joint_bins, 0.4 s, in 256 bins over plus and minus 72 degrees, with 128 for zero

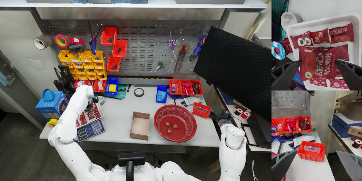R joints -143 -30 176 -104 74 59 4, 397 -638 260, 84 -28 -47, -32 -95 0, 77. L joints -45 -59 59 -66 -42 26 -67, 568 356 172, 27 21 -94, -92 -22 -32, 66. Camera -126 -18 1120, 67 -3 -74, -6 -100 -2

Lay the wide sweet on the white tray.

128 128 128 128 128 128 128 255 143 135 126 153 130 122 132 85
